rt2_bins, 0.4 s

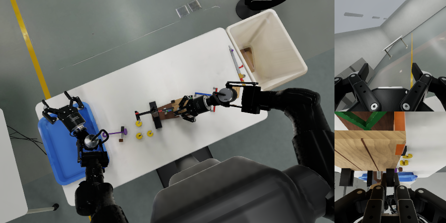R 304 -25 106, 5 79 -61, -100 7 1, 13. L 539 455 228, 94 30 13, 32 -72 -62, 88. Camera 235 51 926, 11 -4 -99, -33 -94 0

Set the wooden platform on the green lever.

0 127 127 121 128 128 128 255 128 128 128 128 128 128 0
